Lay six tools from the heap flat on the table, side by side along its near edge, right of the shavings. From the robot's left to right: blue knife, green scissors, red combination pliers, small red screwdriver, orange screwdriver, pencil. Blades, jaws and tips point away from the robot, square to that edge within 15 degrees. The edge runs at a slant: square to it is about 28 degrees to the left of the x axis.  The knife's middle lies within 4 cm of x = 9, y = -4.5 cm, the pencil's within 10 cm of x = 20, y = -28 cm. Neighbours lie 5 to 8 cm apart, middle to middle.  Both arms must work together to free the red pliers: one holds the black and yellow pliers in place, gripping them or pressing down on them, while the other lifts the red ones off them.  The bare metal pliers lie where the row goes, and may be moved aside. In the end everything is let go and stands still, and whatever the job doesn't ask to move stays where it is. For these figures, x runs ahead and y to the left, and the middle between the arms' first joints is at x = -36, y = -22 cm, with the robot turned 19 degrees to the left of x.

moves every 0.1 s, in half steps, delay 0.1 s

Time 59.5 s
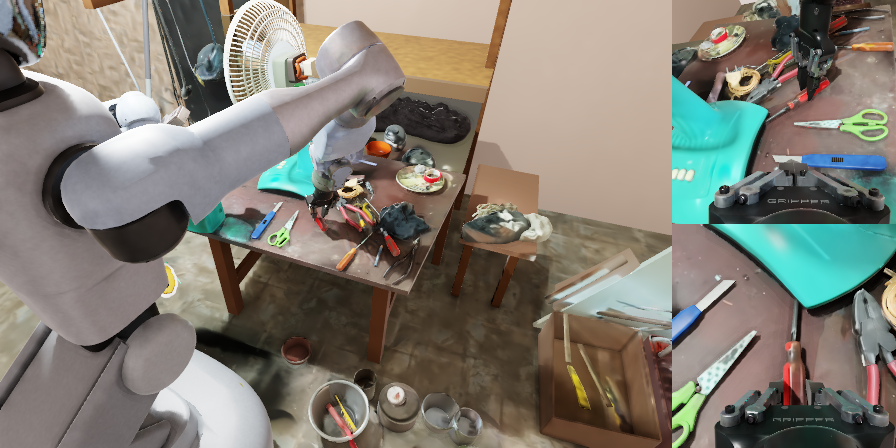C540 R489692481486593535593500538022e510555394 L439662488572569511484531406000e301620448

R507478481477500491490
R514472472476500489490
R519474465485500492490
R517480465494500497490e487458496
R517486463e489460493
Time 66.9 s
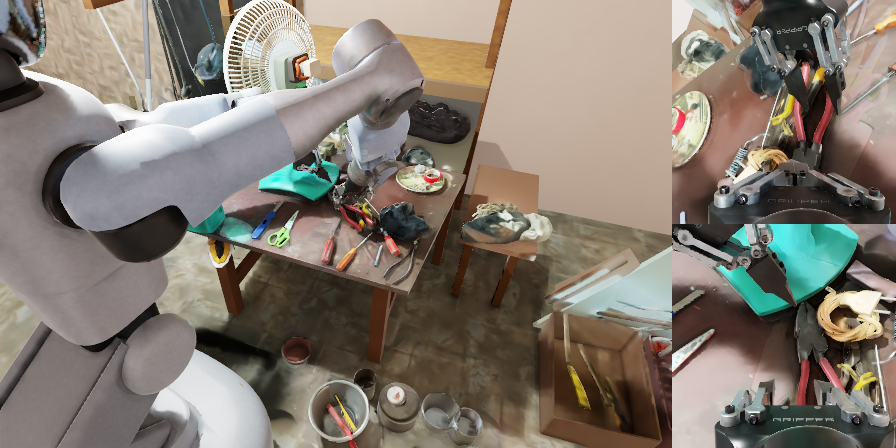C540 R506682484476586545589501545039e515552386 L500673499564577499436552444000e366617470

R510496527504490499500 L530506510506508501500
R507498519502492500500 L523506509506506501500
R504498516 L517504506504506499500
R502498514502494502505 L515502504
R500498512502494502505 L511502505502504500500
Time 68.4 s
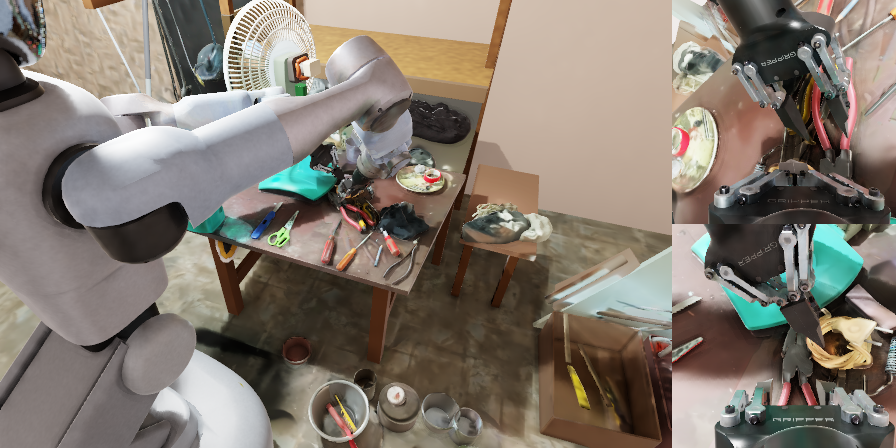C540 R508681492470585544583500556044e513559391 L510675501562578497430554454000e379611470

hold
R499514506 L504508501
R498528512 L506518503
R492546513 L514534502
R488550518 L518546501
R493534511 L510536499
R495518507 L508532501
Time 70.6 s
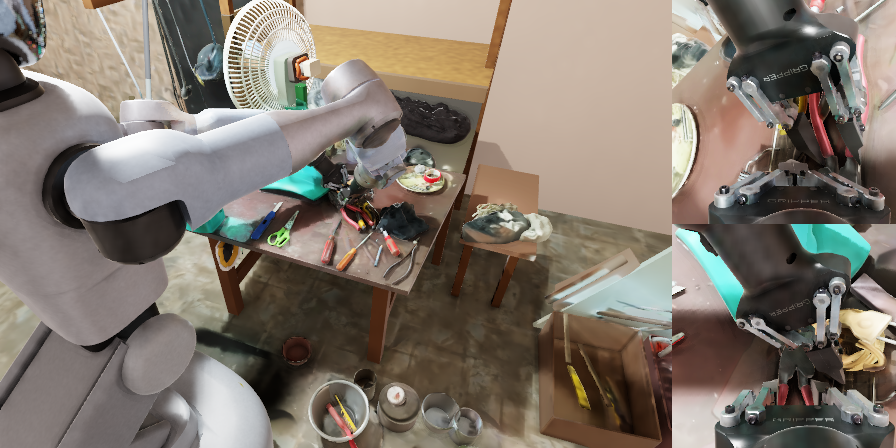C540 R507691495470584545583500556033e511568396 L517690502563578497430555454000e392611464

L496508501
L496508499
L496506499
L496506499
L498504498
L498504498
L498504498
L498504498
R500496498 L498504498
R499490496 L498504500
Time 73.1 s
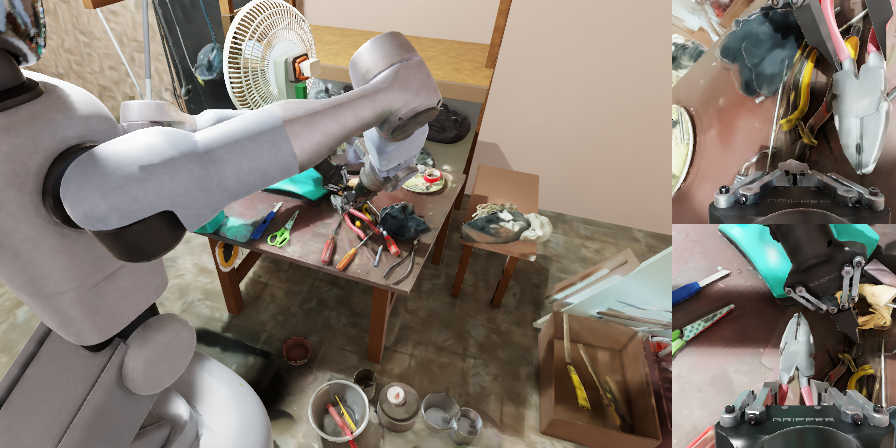C540 R509680475469585543583501556032e520554377 L517691501563578497430555454000e392611463

R509492505 L497502505
R511490507 L497502505
R513490508 L497502505
R513490508 L497502505
R511490507 L497502505
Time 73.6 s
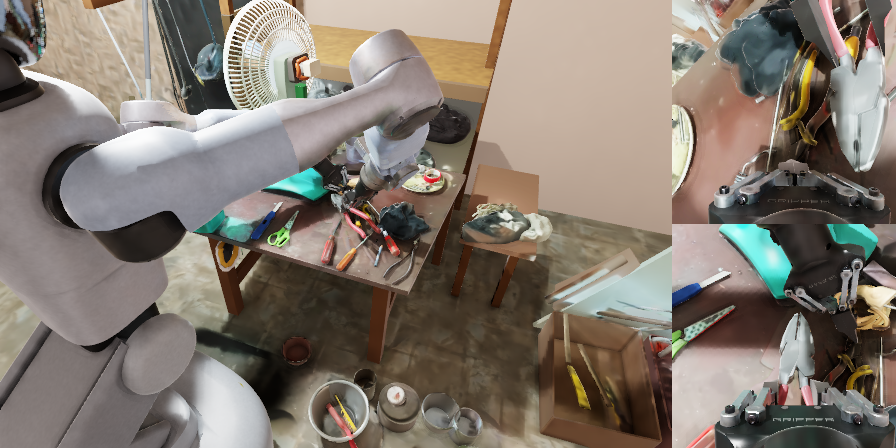C540 R509679475470585544583501556032e520553377 L517691501563578497430555454000e392611463

R507494505 L497502505
R502496502 L497502505
R500498502 L497502505
L497502505
L497502505
L497502505
R494502499500506500490 L498498502
R488504498500514500490 L500496500
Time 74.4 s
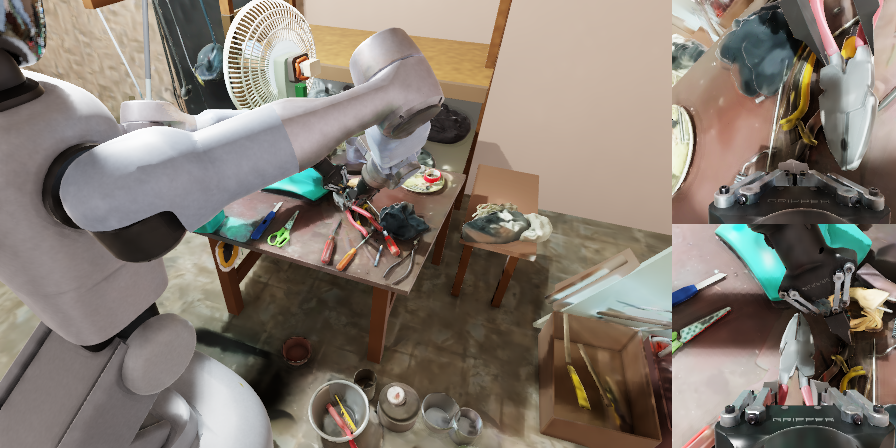C540 R511678476471585545583500555032e520553376 L517691501563578497430555454000e392611464

R471506494498526500490 L498490500
R461508495498534502490 L496484503
R449508493501534504490 L484464500
R452510490500534502490 L473444498497498496500
R454510488498528502490e512520482 L461438493497496494500
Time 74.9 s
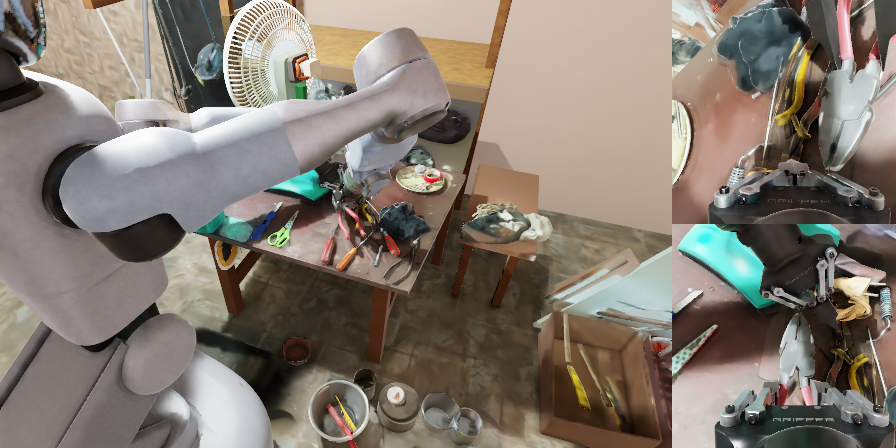C540 R507679476483584551594499533032e521552373 L514690501561579498429553453000e388612465

R456510490498524502490e510524486 L453444484495494495500
R465510493498524502490 L453450478495492495500
R465508493498522502490 L451452479495492493500
R467508492498520502490 L448454477495492493500e415502516
R465508495500520502490 L443456480495490495500e419500511
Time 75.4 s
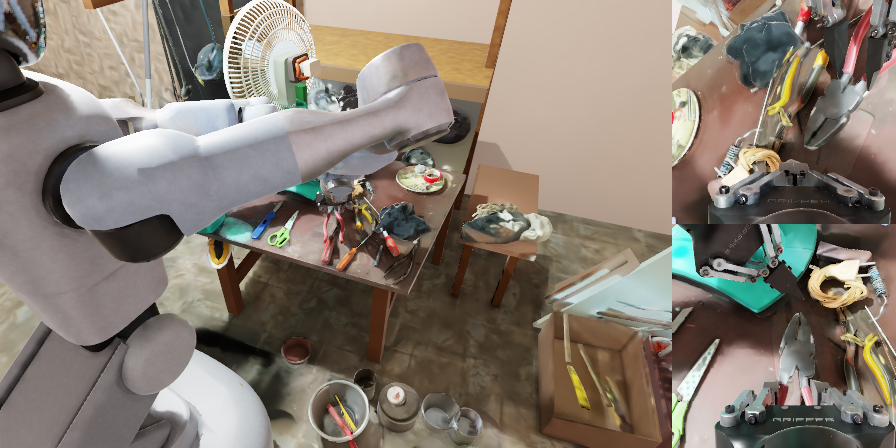C540 R500681475496585553600499508032e523556371 L500680500563578499434553446000e368614471

R473506498500512500490 L467464482497496496500
R471508496498512502490 L467464480495496495500
R475506497500520502490e501524510 L453460484495490493500
R465508497500522500490e500530512 L440460488495488495500
R471508496498514502490 L465468483497494494500
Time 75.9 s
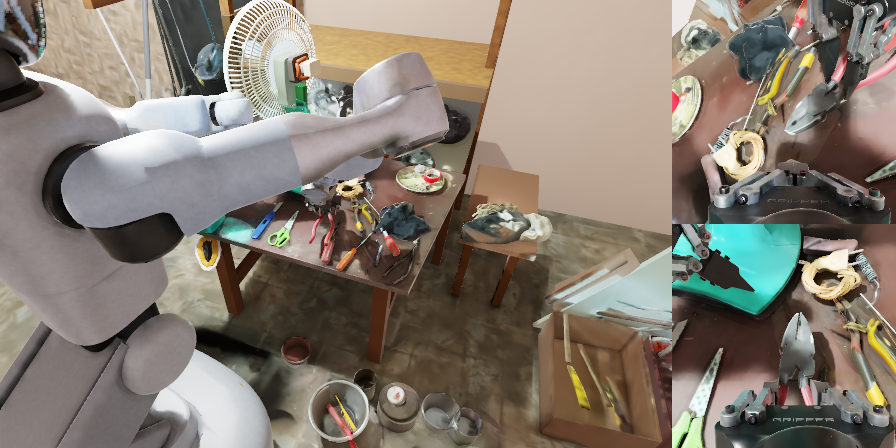C540 R495683474507585553599499488032e522559373 L484673497564576502441551437000e348615472

R469508498498512502490 L466468485497496494500
R477506497500518500490 L449468485495492495500
R465510497500518502490 L436466489493488493500
R473508496500512502490 L462472487495494495500
R482516499500508500490 L460478487497494494500
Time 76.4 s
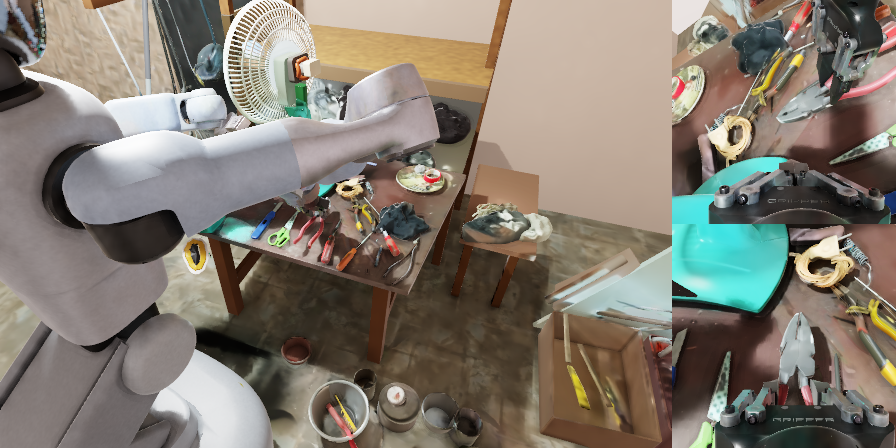C540 R490684473515585551596500473032e521564378 L471669494566575503447550431000e332615470

R488524498500506500490 L447474485495492493500e438508474
R485532496498506500490 L432476487493490493500e425504468
R492520497 L460478489495494495500
R492514501e500520502 L460478489497492494500
R496512503e502520498 L448474487495490493500
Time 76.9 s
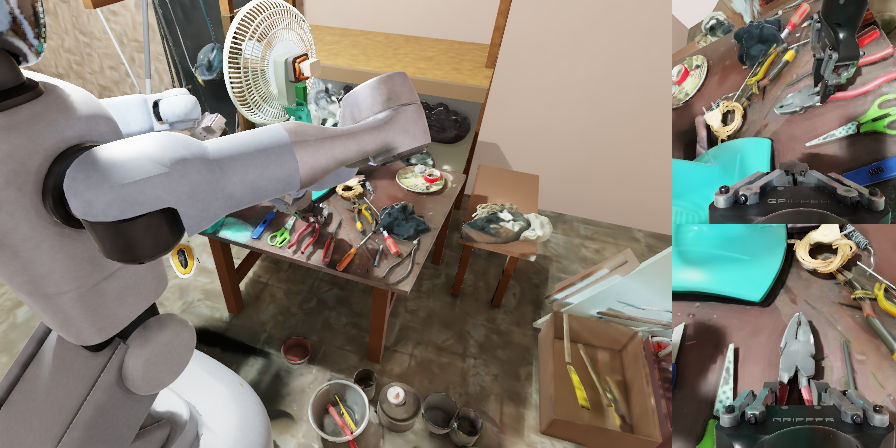C540 R487689473517585550595499468032e520568381 L458666491568573505454548425000e318614464

R498516498 L436478489495490495500
R499512496 L452480490495492495500
R500508498 L464482489497494494500
R498506500500500500514 L483484494
R498506500500500500513 L499486496
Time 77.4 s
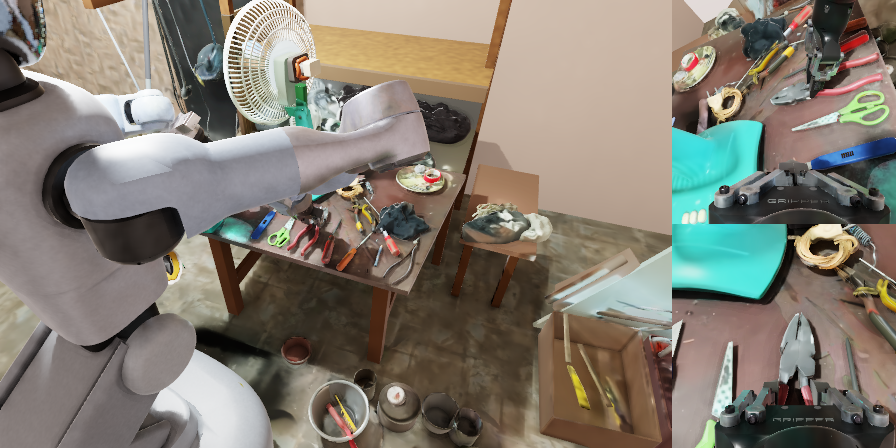C540 R487691473518585550595499468032e520571381 L445663489570571507461546420000e305611459

R496504499500500500511 L506486499
R494504497 L506488501
R493506495 L506488501
R493506495 L504490501
R495504497 L504492499
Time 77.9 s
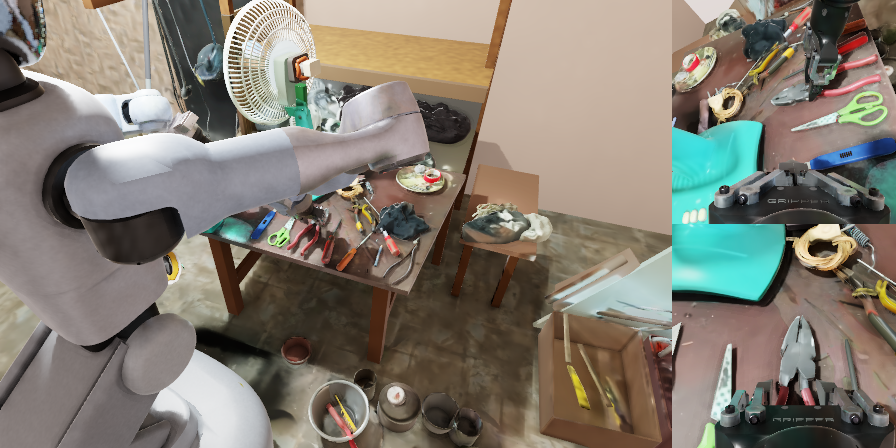C540 R488691473518584551594500467043e520571381 L444663489571571507462546420000e304610458

R497488494 L502496500
R497476492
R499470494
R501474494
R501480494
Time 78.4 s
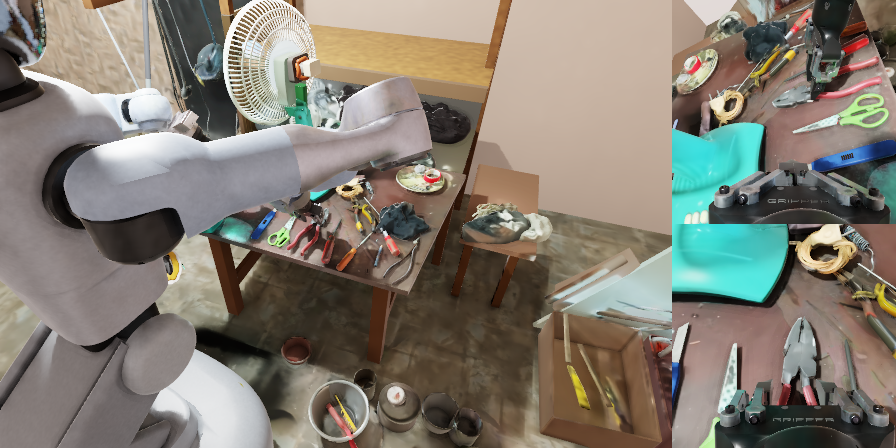C540 R486687472518585550595499468043e520569380 L445662488571570507462547420000e304610458

R501484496
R502486498
R501488496
R501486496
R501486496
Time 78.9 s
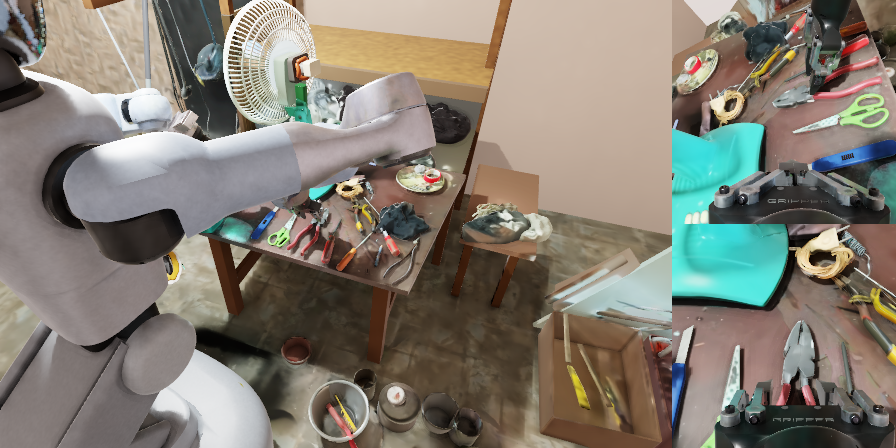C540 R486684471518585550595499468043e521567379 L445662489571570507462547420000e304610458

R502490500e506502487
R504496499e505506489
hold
hold
hold
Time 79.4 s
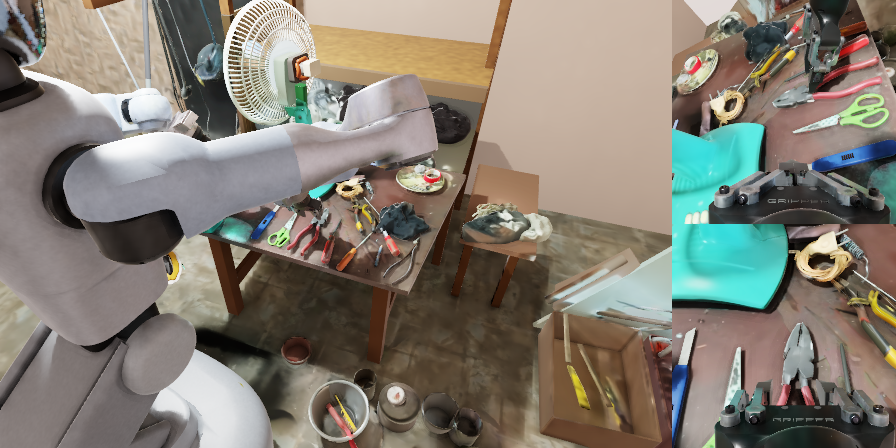C540 R486682471518585550595500468043e522567377 L445662489571570507462547420000e304610458

hold
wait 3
R494480489
R491460477
R481428462
R475408449
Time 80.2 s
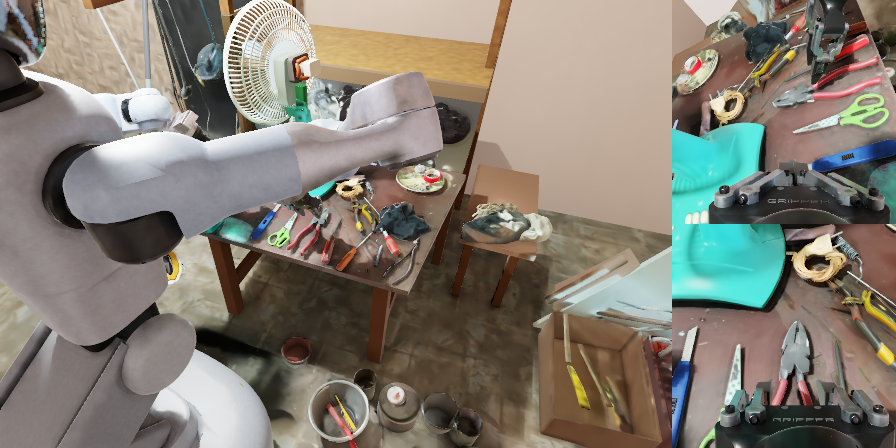C540 R486677467518585550594499467043e523565374 L445662489571570507462547420000e304610458

R474418457e516478441
R478440469e512492454
R487472482
R493490495
hold
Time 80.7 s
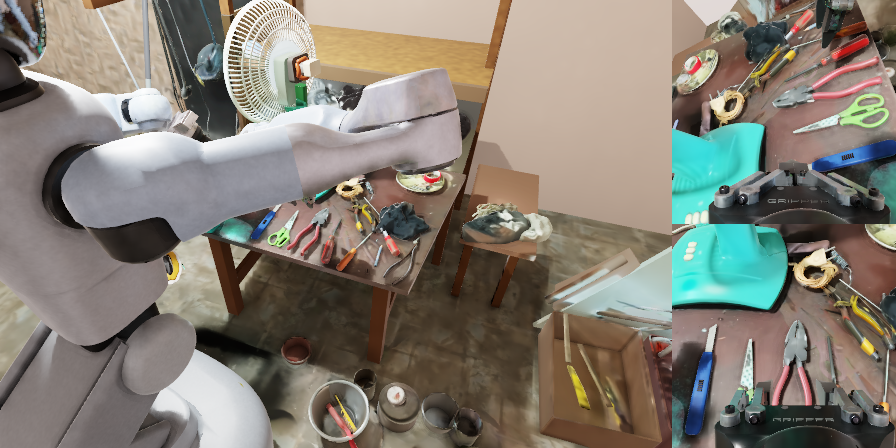C540 R482663459518585550595500468043e526560364 L445662489571570507462547420000e304610458

hold
L494490503496496499500
L487480508494490497500
L470462516489478495500
L458448518483472494500
L452436521484470490500
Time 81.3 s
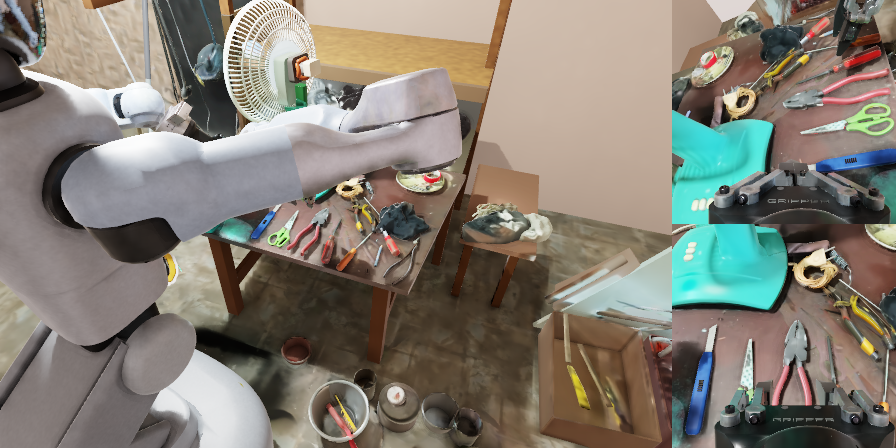C540 R482663459518585550595500468043e526560364 L441655490573568509472542414000e300608456

L451434523484468488500
L448436521484468488500
L449436523486468488500
L453440525484468488500
L457442526482468488500
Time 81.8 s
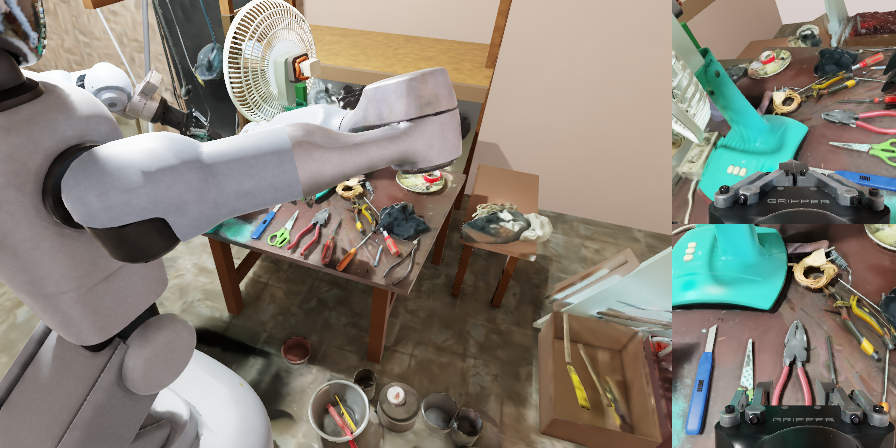C540 R482663459518585550595500468043e526560364 L431639496576561520500531405000e288599449

L466442535482468488500e472442486
L471444538482470488500e479444493
L475444542484472486500
L477442541486472484500
L477446539490472483500
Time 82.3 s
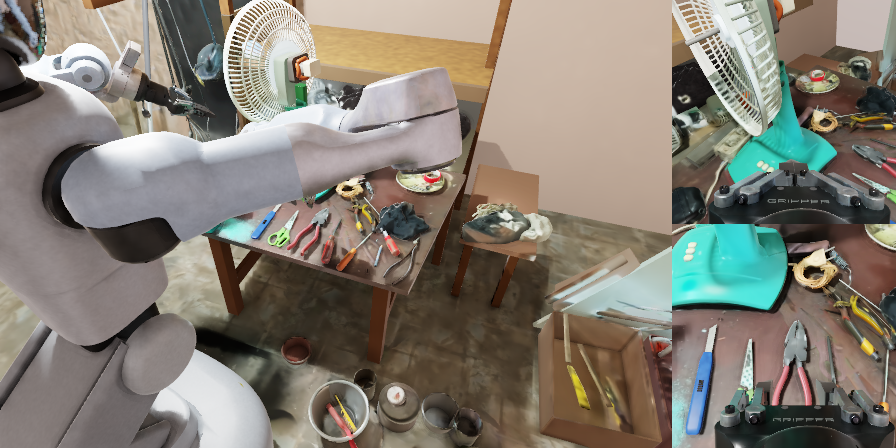C540 R482663459518585550595500468043e526560364 L423622506577555533533511406000e281586445

L479446539492474483500e484442488
L485464526494482487500e489450491
L489476520499488492500
L495492505
hold
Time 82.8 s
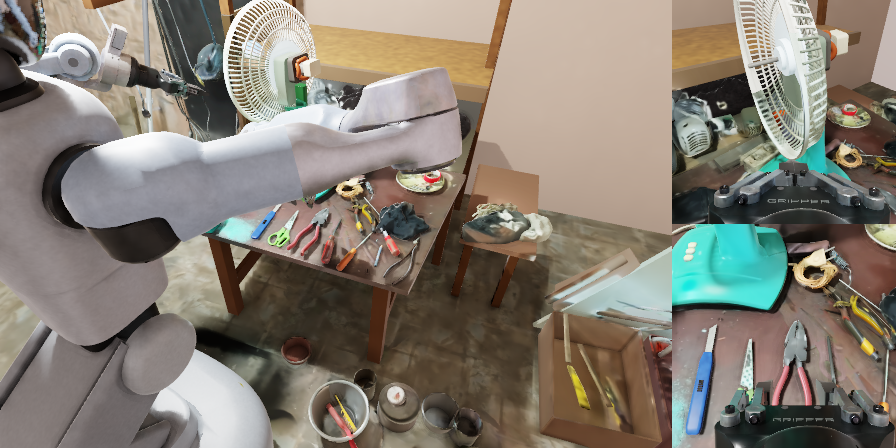C540 R482663459518585550595500468043e526560364 L419611513576548544549501413000e279578443

hold
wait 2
L516510510
L531516520
L547522530
L554522537e559580544
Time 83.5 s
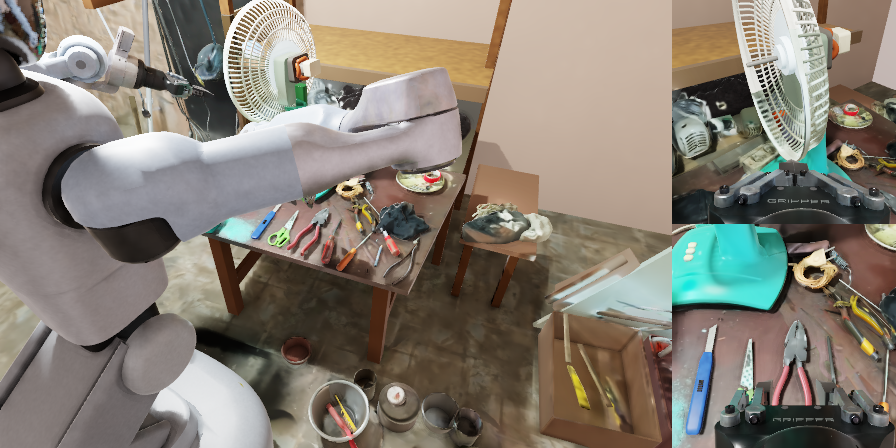C540 R482663459518585550595500468043e526560364 L423613516576548544549501413000e282588446

L536516525e535526534
L531512518
L536514515
L532514498e523508523
L518506487e506482513
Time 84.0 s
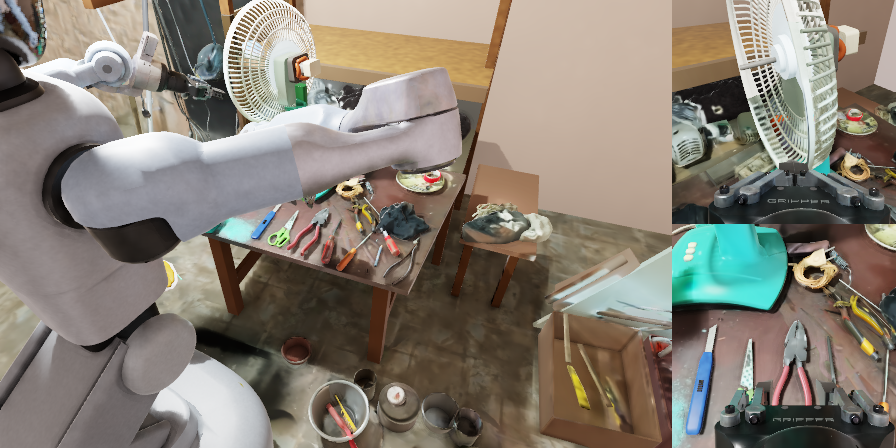C540 R482663459518585550595500468043e526560364 L433617520576547544550500413000e292600454

L510498483
L509500479
L509500477
L511500476e495474507
L509502479e495468507
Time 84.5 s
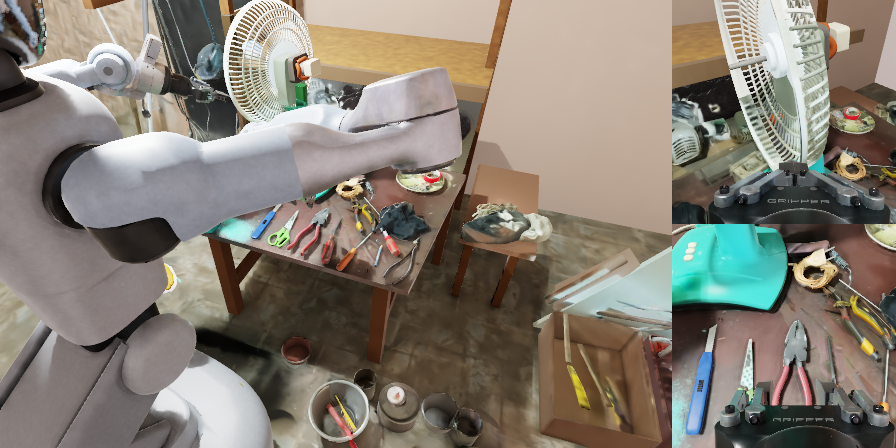C540 R482663459518585550595500468043e526560364 L435617517576548544550500413000e293598455

L506500485
L505500489
L503500494
L494498501
L485494506
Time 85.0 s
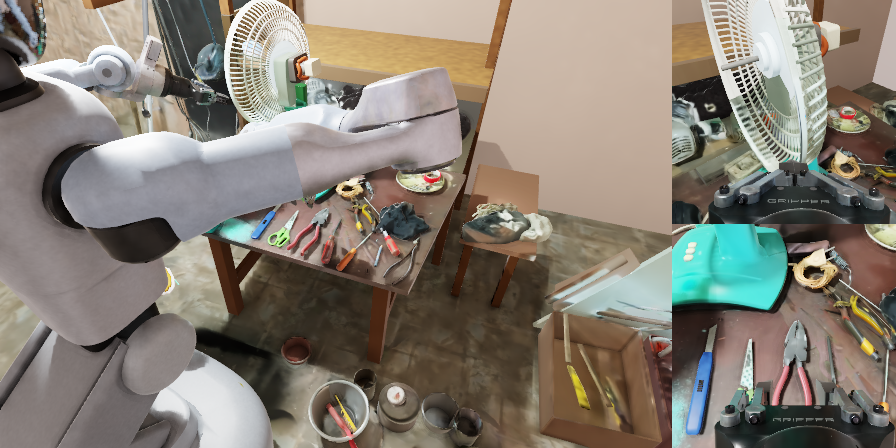C540 R482663459518585550595500468043e526560364 L436618514576548544550501413000e292594456

L459484498e462444477
L442478486e446422459
L440476478
L454482474
L464486477
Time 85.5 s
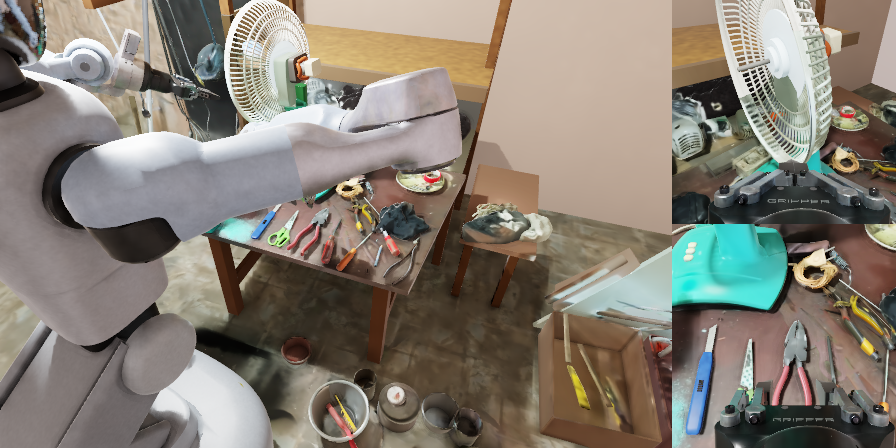C540 R482663459518585550595500468043e526560364 L426613512576547544550500413000e283581449

L471488482
L480492489
L484496490
L486496490
L487496492
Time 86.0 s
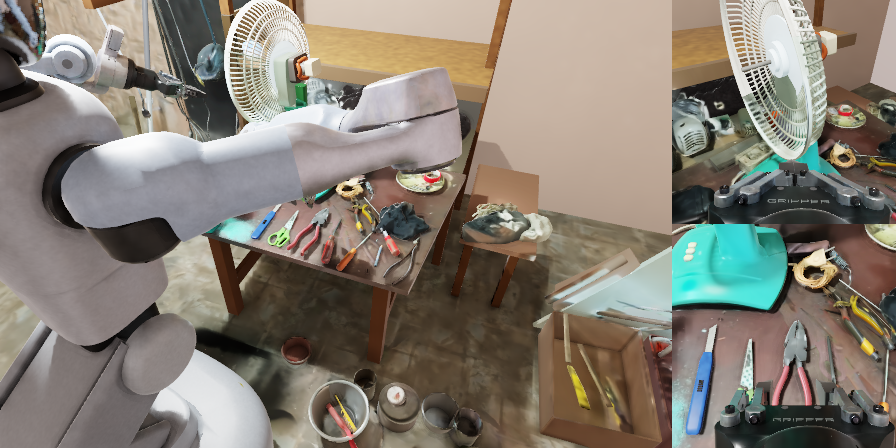C540 R482663459518585550595500468043e526560364 L419610508576547544550501413000e277571441

L489498493
L489498493
L489498493
L489498493
L491498493
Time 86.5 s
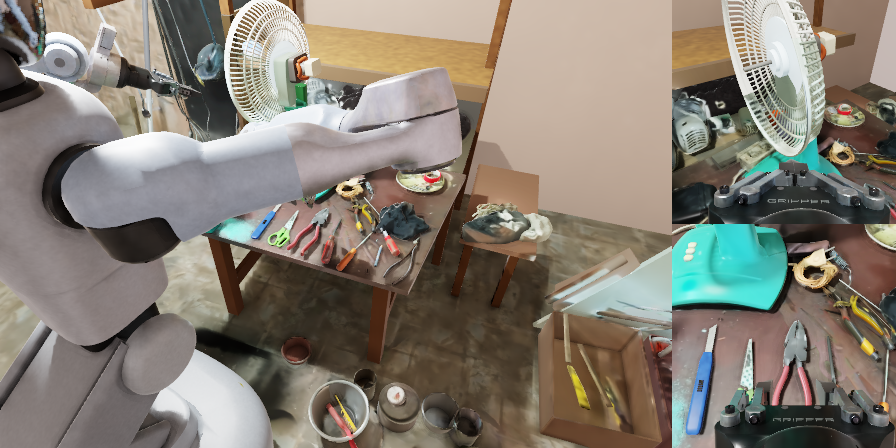C540 R482663459518585550595500468043e526560364 L416609507576547544550501413000e275566438

L495500497
hold
hold
hold
hold
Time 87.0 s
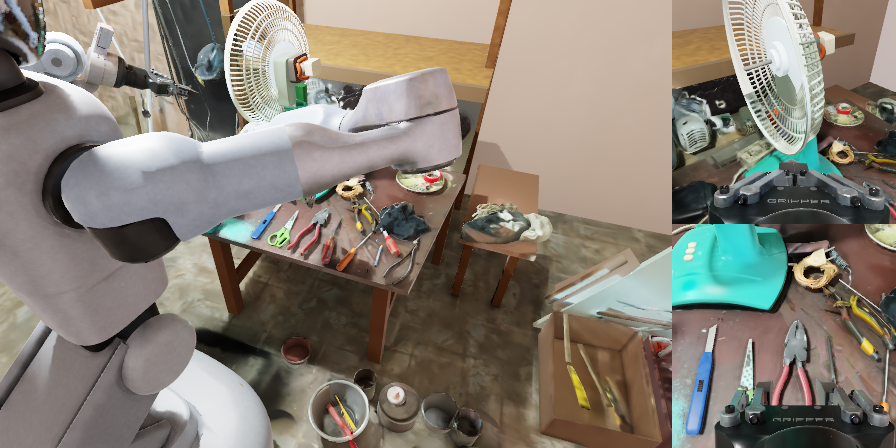C540 R482663459518585550595500468043e526560364 L415609506576548544550501413000e275565437

hold
hold
hold
hold
hold
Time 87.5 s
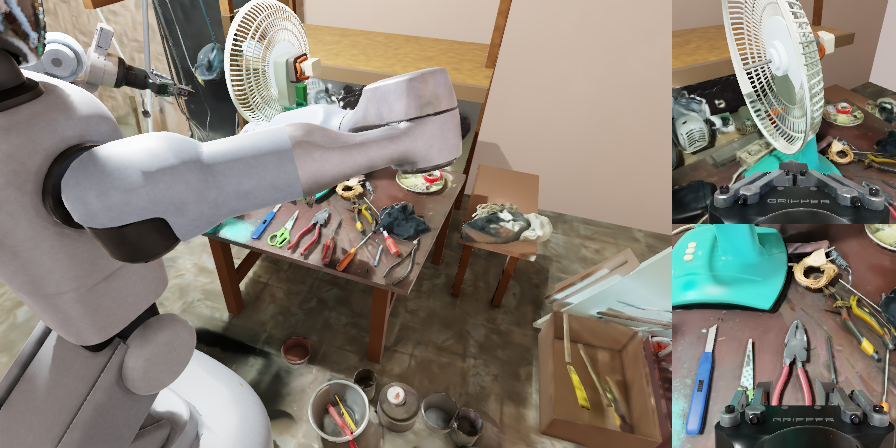C540 R482663459518585550595500468043e526560364 L415609506576548544550500413000e275565437

hold
hold
hold
hold
hold
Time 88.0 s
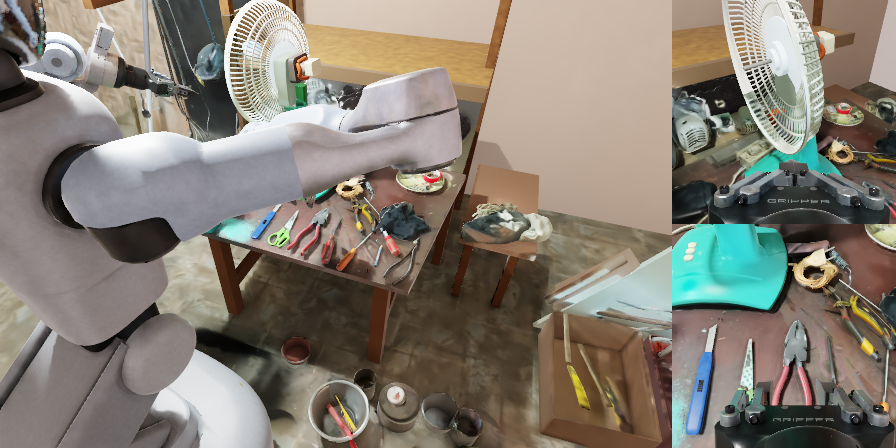C540 R482663459518585550595500468043e526560364 L415609506576548544550500413000e275565437

done
